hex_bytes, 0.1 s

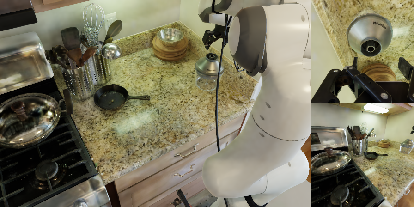R 254 624 928, -10 95 28, -95 0 -32, 76. Camera 859, 0 72 69, 100 0 0

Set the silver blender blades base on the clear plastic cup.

80080080080080080020E
